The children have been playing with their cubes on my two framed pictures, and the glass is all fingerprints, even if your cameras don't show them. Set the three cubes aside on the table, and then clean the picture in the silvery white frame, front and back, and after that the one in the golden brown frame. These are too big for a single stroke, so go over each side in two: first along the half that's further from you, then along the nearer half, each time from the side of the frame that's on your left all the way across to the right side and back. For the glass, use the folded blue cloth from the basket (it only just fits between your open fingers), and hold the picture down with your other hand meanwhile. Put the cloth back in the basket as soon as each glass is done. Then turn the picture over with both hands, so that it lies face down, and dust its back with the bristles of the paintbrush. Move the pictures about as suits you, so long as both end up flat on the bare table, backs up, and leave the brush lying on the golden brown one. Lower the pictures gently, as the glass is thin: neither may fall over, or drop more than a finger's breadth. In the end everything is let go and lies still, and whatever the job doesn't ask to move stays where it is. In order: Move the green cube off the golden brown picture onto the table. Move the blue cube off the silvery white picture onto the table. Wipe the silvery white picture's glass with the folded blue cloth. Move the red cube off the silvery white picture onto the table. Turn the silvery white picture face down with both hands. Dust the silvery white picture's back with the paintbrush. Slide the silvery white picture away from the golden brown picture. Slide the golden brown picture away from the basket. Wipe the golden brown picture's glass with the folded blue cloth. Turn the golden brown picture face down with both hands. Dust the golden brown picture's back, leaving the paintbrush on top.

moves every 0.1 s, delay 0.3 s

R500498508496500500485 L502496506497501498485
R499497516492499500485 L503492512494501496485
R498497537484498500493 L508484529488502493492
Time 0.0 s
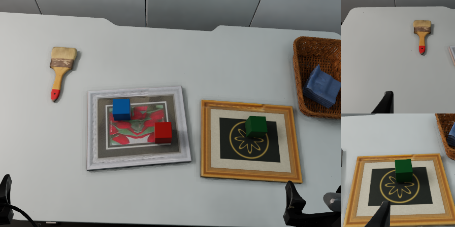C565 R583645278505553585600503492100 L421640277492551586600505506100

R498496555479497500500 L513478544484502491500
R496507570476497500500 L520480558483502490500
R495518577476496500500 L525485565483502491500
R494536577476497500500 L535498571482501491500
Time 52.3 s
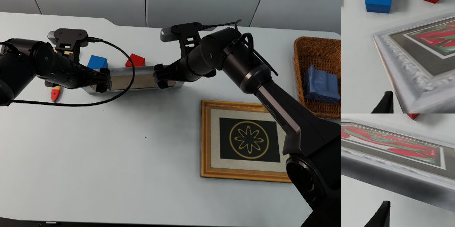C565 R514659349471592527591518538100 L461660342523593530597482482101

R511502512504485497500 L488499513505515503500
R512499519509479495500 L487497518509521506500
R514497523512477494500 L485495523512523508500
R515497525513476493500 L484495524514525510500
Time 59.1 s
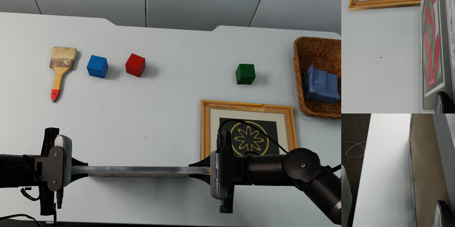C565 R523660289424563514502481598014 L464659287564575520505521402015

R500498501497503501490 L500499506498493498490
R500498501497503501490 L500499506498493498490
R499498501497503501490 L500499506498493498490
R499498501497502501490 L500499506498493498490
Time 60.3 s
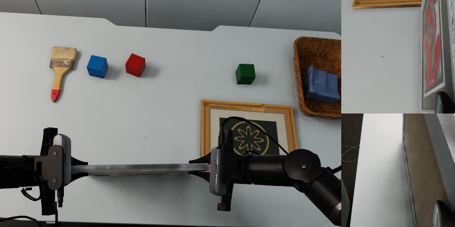C565 R523659290423562517508482598016 L464659288564574521509520403015

R501514494508498498500 L504506495502499494500
R501521493507498496500 L506510493501501492500
R500523495506498495500 L507510497501500491500
R499521499506496494500 L508507501502501492500
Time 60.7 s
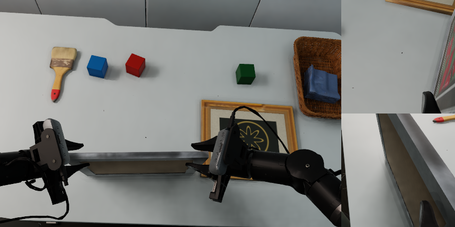C565 R522656297422554530536500593039 L463659296564568536541510409038

R498521500506494493500 L509506503501503494500
R497520496508490491500 L511504499502508497500
R496518492510487489500 L512503496503511500500
R495517486512483488500 L512502491505515502500
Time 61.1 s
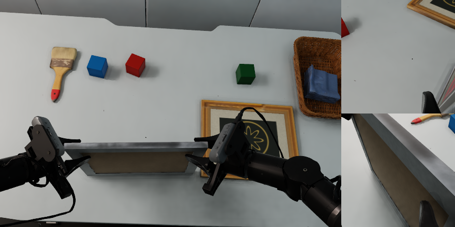C565 R523657301424552539551510585039 L462662300565561546558500418038

R495516483513480487500 L513501487506517504500
R494514481513479487500 L513500485507518505500
R494514480514478487500 L514500484507519505500
R494513480514478487500 L514500484507519505500
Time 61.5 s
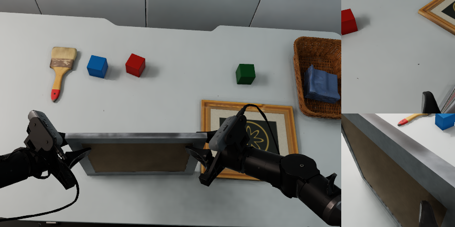C565 R524659305427552544559516579039 L461662303565558549564493424038

R494513480514478487500 L514500484507519505500
R494512481514479488500 L513500484506517505500
R496510484513482490500 L511499487505515504500
R498507489511486492500 L509498490505511502500
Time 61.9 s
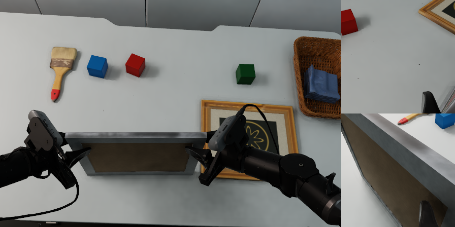C565 R523659305426553543557515580039 L461663303565559549563494423038

R499504494510490493500 L506497494504508501500
R500501499508493495500 L503497498503504501500
R501500501507496496500 L501498501
R501499503505498498500 L500499502
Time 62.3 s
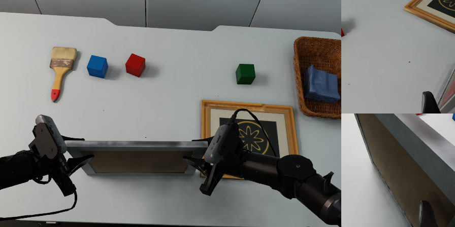C565 R522662300424555536547508588039 L464663300568559543554499416038

R501499503504499499500 L499499502
R501499503 L498500502
R501499503 L498500502
R501499502 L499500502
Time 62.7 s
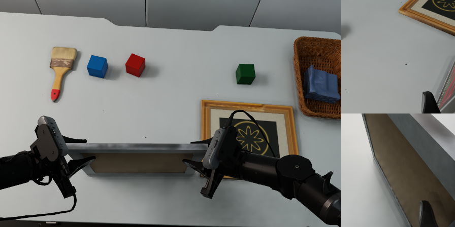C565 R522663300424556534543502590039 L464663299570559541551500414038

L499500501
L499500501
hold
R501500504499502500494 L499500504499499499494
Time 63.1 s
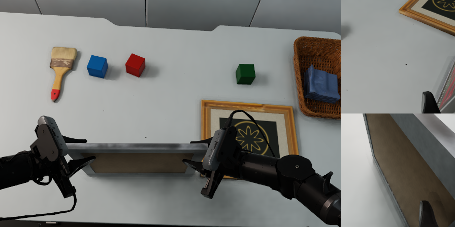C565 R522662300424555535542500591039 L464663299569559541551500414038

R500500507497503501494 L499500507498498498494
R500500515495505502500 L499500514495497496500
R498499520492506504500 L499500520493495494500
R497498527488507505500 L497500529489493493500
